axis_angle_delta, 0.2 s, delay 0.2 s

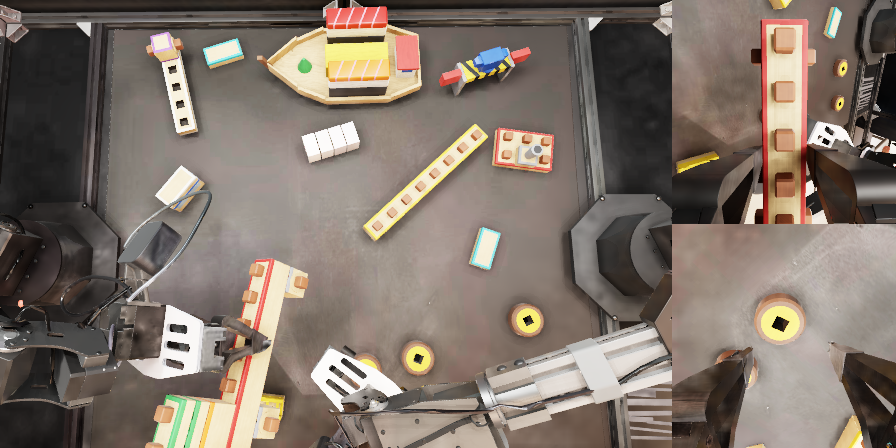R -172 -24 73, -1 2 -100, 60 80 1, 58. L -97 117 217, -3 -67 -75, 0 -75 67, 31. Camera -29 15 697, 13 0 -99, -1 -100 0

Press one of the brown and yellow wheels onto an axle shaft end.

right position: -0.3 -0.4 -0.6; rotation: -0.76 -0.02 0.65 1.3; gripper: 5.8
left position: -0.1 -0.1 -0.1; rotation: 0.78 0.00 0.63 0.3; gripper: 0.0
